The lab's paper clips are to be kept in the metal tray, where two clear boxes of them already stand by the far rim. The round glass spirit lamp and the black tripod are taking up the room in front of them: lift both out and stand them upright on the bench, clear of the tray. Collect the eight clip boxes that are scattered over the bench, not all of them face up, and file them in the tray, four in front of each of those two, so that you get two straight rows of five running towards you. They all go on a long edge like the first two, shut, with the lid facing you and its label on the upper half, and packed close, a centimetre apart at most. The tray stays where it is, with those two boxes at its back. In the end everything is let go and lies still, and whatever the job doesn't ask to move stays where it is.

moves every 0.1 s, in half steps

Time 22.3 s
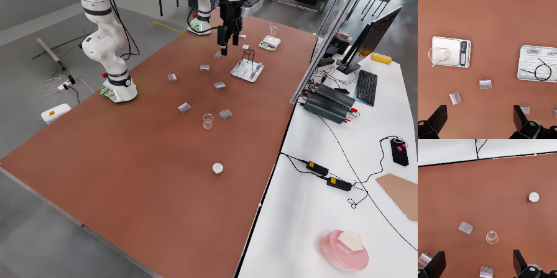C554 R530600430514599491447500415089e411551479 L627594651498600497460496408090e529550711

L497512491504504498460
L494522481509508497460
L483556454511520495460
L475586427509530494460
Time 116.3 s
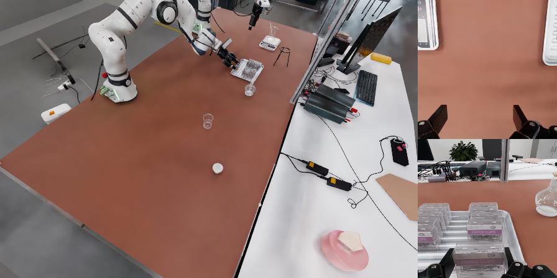C554 R573704570579543456452500413067e445606538 L603672654494600500452497412089e517548710

R508484491 L535446485499490484500
R502490497 L522460493501490488500
R498494499 L507478500503494492500
R496496499 L498494503502496497500
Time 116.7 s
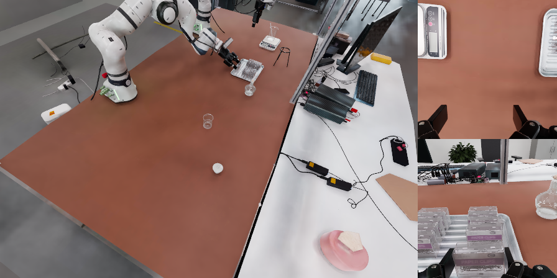C554 R574703569579543456451501413067e445606537 L607665652500600499455499411089e514548709

R496496499 L497502505
R496496499 L497508505
R496498502 L497510505
R496498502 L498510503
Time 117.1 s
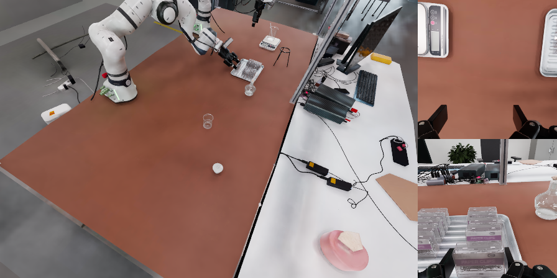C554 R574702569579542455451501413067e445606537 L606665653500600500456500410089e513548709

L500506500
L501504498
L504502498
L504502498
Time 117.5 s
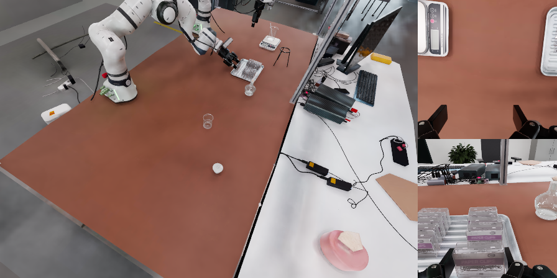C554 R574702569579542455451500413067e445606538 L606666653499600500456500410089e513548709

L504502498
L504502498
L504502498
L504502498
L504502498
L504502498
L504500498
L504500498
hold
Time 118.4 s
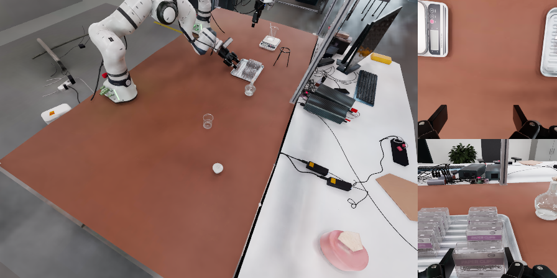C554 R574702569579542455451500413067e445606537 L606666653499600500456500410089e514548709

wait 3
R506502495
R514504490499500497490
R528510483498500496490
R541518479497500493490
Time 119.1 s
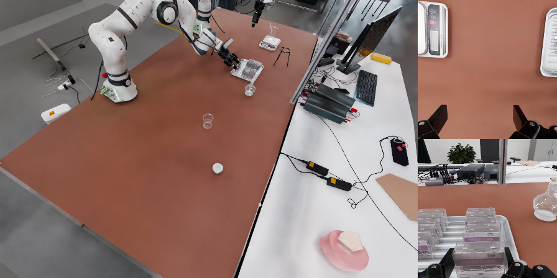C554 R575702567579542454450499413067e446606537 L606666653500600500455500411089e514548709

R548522479496498492490
R553526486495496489490
R548524497497496491490
R543522505498494492490
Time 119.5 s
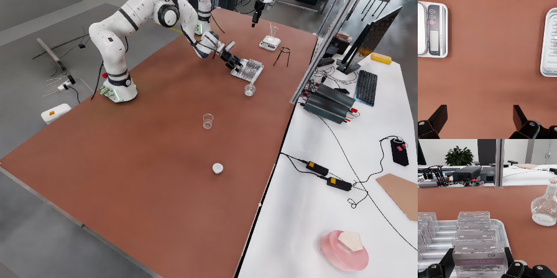C554 R578704562579539453449498414067e447609536 L606666653500600500455500411089e514548709

R534516514500494493490
R530510516500494493490
R526508518500494493490
R525508517502494494490
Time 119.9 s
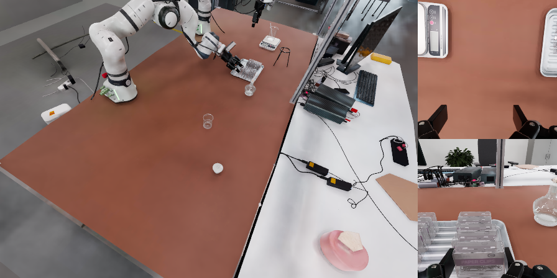C554 R580705562579539453449498414067e448611536 L606666653500600500455500411089e514548709

R523508516501494496490
R521508515501494496490
R520508514501496496522
R517506511501496496522
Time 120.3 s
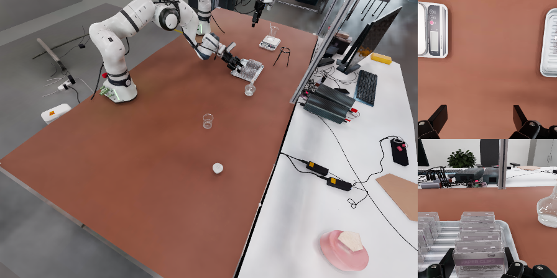C554 R581706563580537454450499413070e448613536 L606666653500600500455500411089e514548709

R501494506502498497522
R488482499501498498516
R479464498503500499507
R476446500
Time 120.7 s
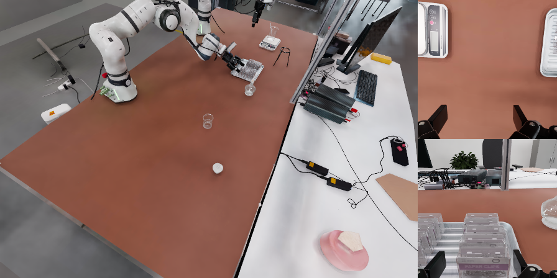C554 R583706564581536455452499412089e448614536 L606666653500600500455500411089e514548709

R464426507505504506500
R449414514507506512500
R432408539514510529500
R416408559522512546500
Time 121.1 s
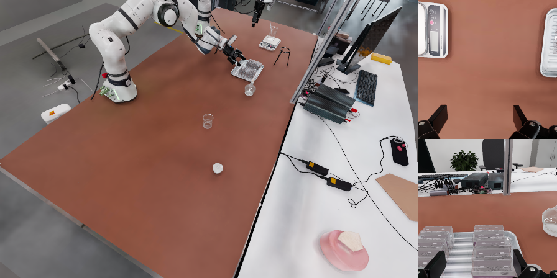C554 R582695568581538456451501413089e447608536 L606666653500600500455500411089e514548709

R401414570527510560500
R394420570529506564500
R399436559529500561500
R403450550525496556500
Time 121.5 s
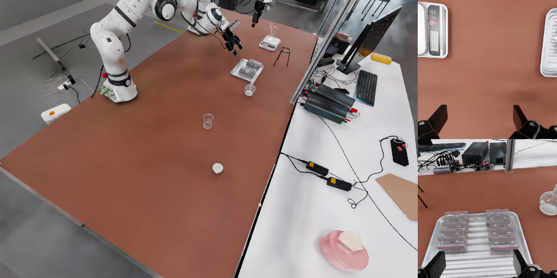C554 R572681582565567464449502414089e445596532 L606666653500600500455500411089e514548709

R415470532518496544500
R425484521512496535500
R436498509505498525500
R443504502502500518500
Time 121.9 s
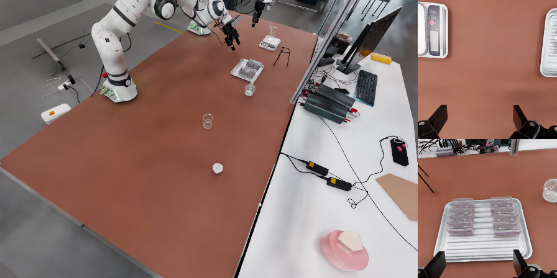C554 R568678587557577471451503413089e445592528 L606666653500600500455500411089e514548709

R446506497500500514500
R450504495498500513500
R450502495498500513500
R453500494498500513500
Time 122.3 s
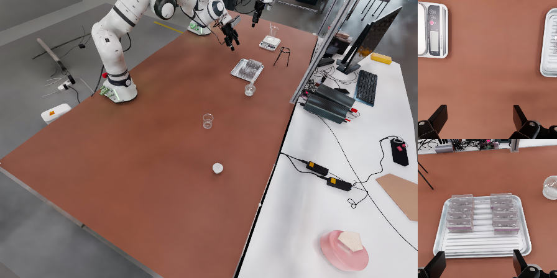C554 R567679587556578472452503413089e445592528 L606666653500600500455500411089e514548709

R457498492498502511500
R465500491497502508500
R475506490497500505500
R486512493
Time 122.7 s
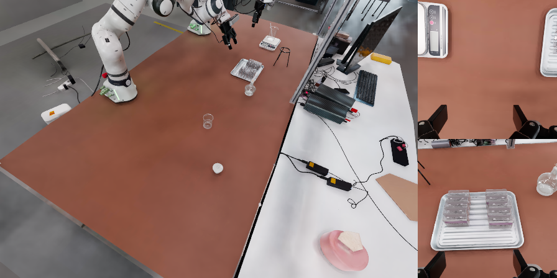C554 R562677586553580471451500413089e444588527 L606666653500600500455500411089e514548709

R496512495
R501508498
R506504502
R508500503
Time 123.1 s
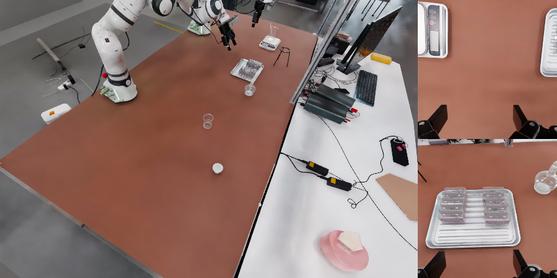C554 R561678585552580470451499413089e443588527 L606666653500600500455500411089e514548709

R508498506
R508498506
R508498506
R508498506
R507500505
R507500505
R507502505
R505502503
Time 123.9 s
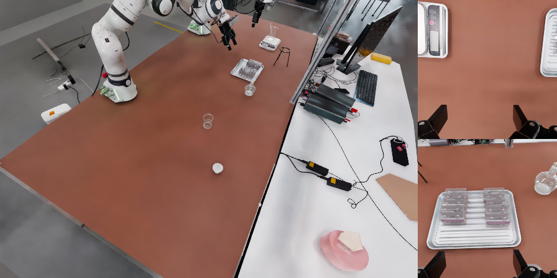C554 R561678586552580470451500413089e443588527 L606666653500600500455500411089e514548709

R504504505
R503504502
R503504502
R503504502
hold
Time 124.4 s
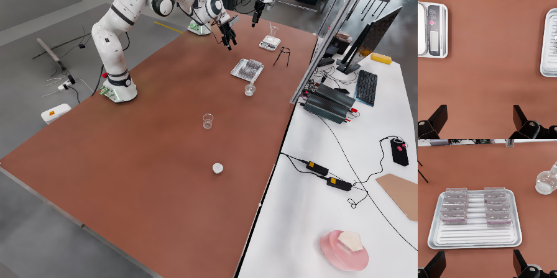C554 R562678586552580471451500413089e444588527 L606666653500600500455500411089e514548709

hold
hold
hold
hold
hold
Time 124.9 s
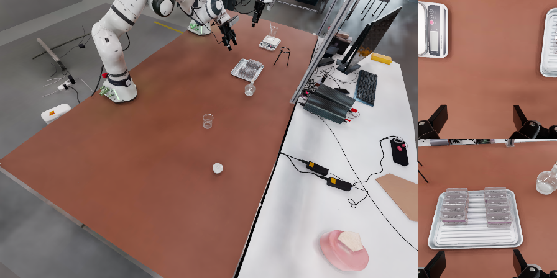C554 R562678586553580471451500413089e444588527 L606666653500600500455500411089e514548709

R502504494498492506460
R505508486497484512460
R512520465495462528460
R517532446497442544464
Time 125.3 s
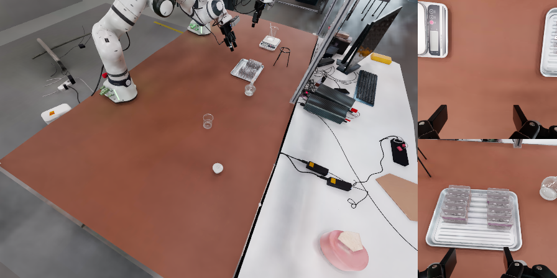C554 R563679585552581472458495409066e444589526 L606666653500600500455500411089e514548709

R520542431501426549474
R520544421505416549483
R515546425509412543493
R507546432514408536500
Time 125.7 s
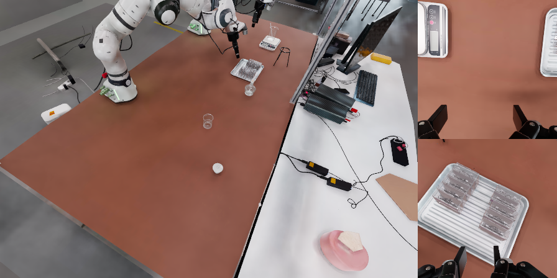C554 R570686571537592491504489401040e452590510 L606666653500600500455500411089e514548709

R503544442519408525500
R503542446522408517500
R503540449526410508500
R505538450530412499500
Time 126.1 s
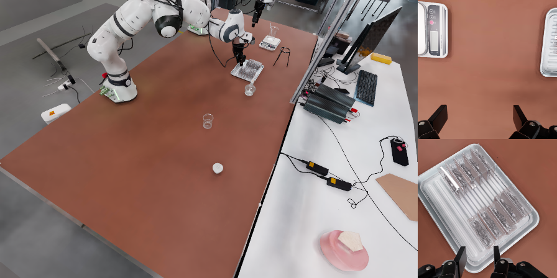C554 R574693559528595514549499413040e458594493 L606666653500600500455500411089e514548709

R508540452532416488500
R509542455535420480500
R509544465533430477500
R510544478531442473500
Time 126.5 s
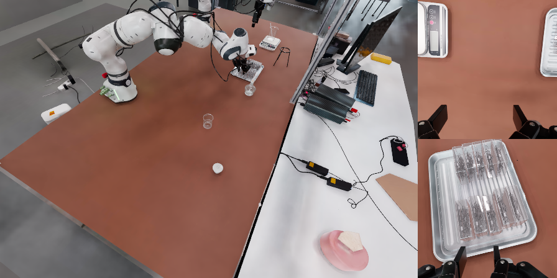C554 R577702548526590536578503438040e460604475 L606666653500600500455500411089e514548709

R508538498526458476500
R504530515520470482500
R500512529513480487500
R502498533510488492500
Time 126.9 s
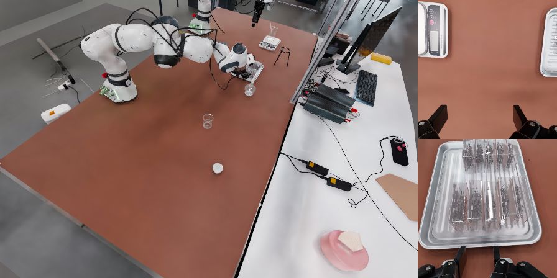C554 R578711545526585546586501450040e461614468 L606666653500600500455500411089e514548709

R504482529506494495500
R504476522505496496500
R505474518
R503474517
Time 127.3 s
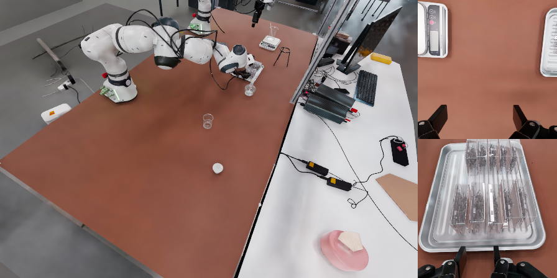C554 R578711547526584548587500451040e461615468 L606666653500600500455500411089e514548709

R503476517
R501478516
R501482513
R500488507
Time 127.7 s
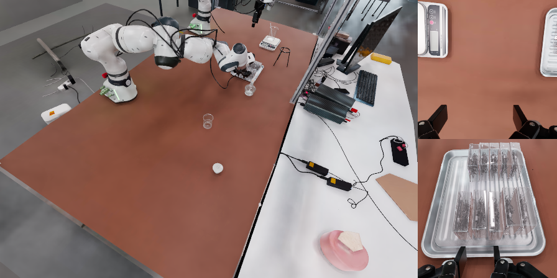C554 R578709548527583549588500452040e461615468 L606666653500600500455500411089e514548709

R499494502
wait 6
R496500502
R496500502
R496500502
R496500502
R496500502
R497500501
R496500499
hold
hold
hold
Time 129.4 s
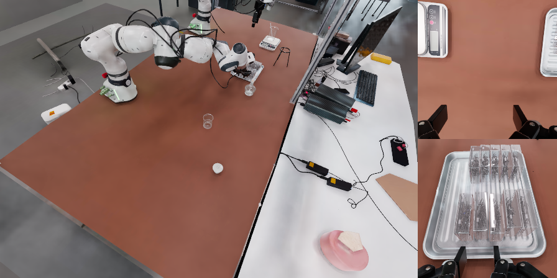C554 R578708549527582550588500452040e461615468 L606666653500600500455500411089e514548709

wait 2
R501500503
R504498508
R507498515
R511500520
R513502521
R517502521
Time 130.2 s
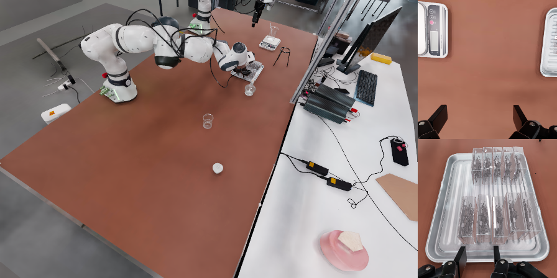C554 R578708550526582550588501453040e462615468 L606666653500600500455500411089e514548709

R519502518
R521504515
R519506511
R519508508
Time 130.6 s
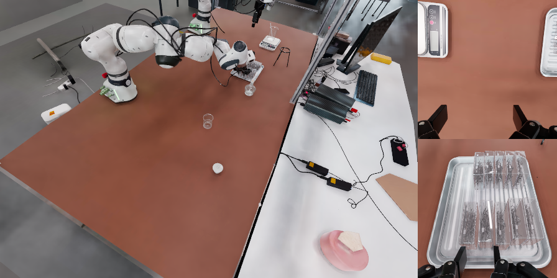C554 R578707553526582550588501453040e462615470 L606666653500600500455500411089e514548709

R518510505
R518510505
R518510505
R518512505
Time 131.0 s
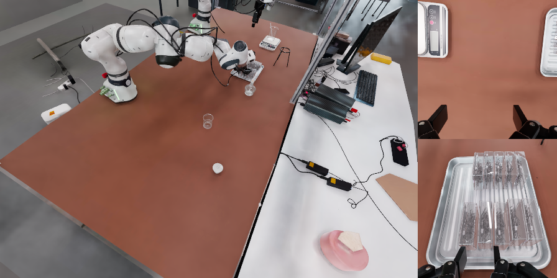C554 R579707553526582550588501453040e462615470 L606666653500600500455500411089e514548709

R513506502
R508498496
R496474488
R486450481
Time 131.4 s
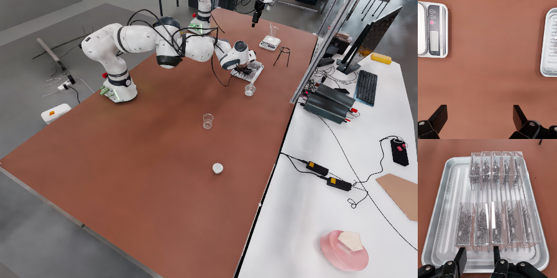C554 R581707553527582550588500453040e462615471 L606666653500600500455500411089e514548709

R471410478496502502500
R456376475492500504500
R444370476490500508540
R435378478489502509540
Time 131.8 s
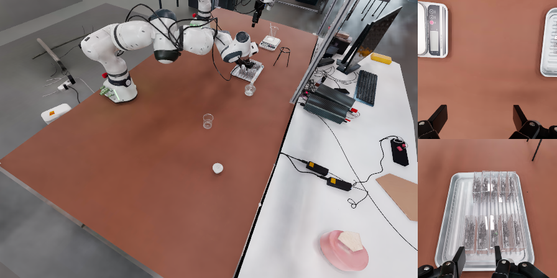C554 R580694552527582550588499453043e461609470 L606666653500600500455500411089e514548709

R439412480490502508540
R443444480490502508537
R455476481493504507528
R464492482495504507519
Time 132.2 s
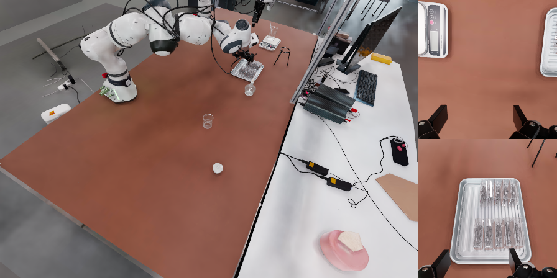C554 R576682552526584547589499454084e457598468 L606666653500600500455500411089e514548709

R470500484497504505509
R472500484497504505500
R474498485
R476496486
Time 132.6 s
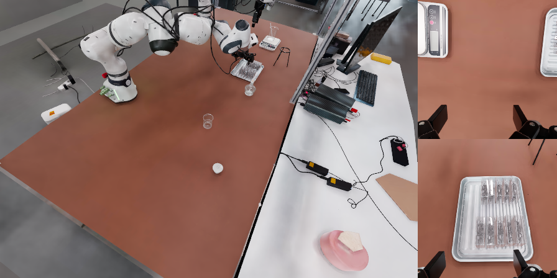C554 R575683551525585547588500453089e456598468 L606666653500600500455500411089e514548709

R477496487
R481496492
R488498497
R494498501
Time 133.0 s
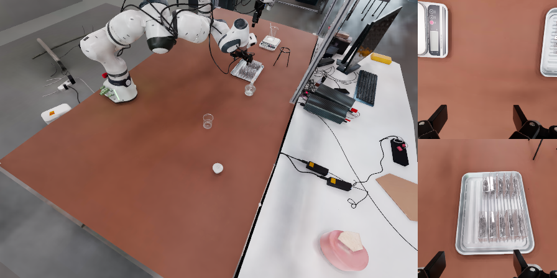C554 R572682549524586545588501452089e455595467 L606666653500600500455500411089e514548709

R501500503
R505500503
R507502505
R508500503
R508500503
R508500503
R508500503
R508500503
R508502503
R505502503
R505502503
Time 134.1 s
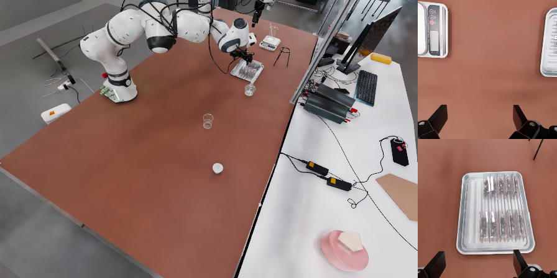C554 R572682549524586545588501452089e455595467 L606666653500600500455500411089e514548709

R505502503
R505502503
R503502502
R503502502
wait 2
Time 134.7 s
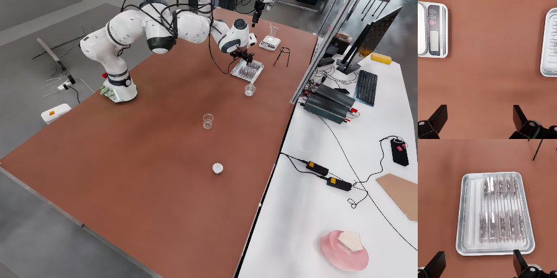C554 R572682550524586546587501452089e455595467 L606666653500600500455500411089e514548709

hold
hold
hold
hold
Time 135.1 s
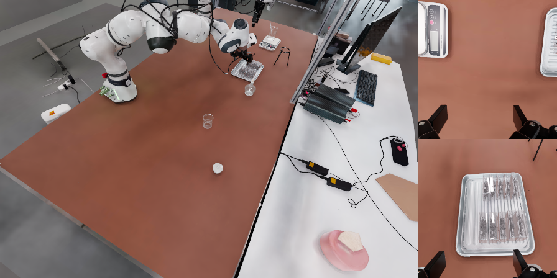C554 R573682550525585546588501452089e455595467 L606666653500600500455500411089e514548709

hold
hold
hold
hold
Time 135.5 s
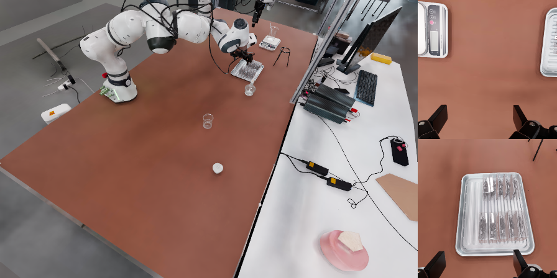C554 R573682550525586546588500452089e455595467 L606666653500600500455500411089e514548709

hold
hold
hold
hold
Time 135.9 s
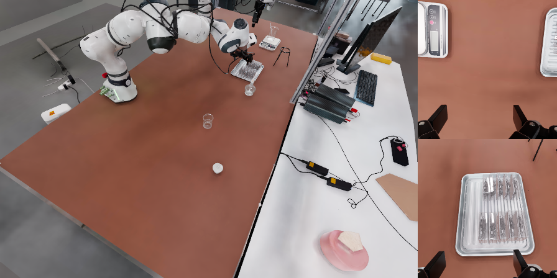C554 R573682550525586546588500452089e455595467 L606666653500600500455500411089e514548709

done
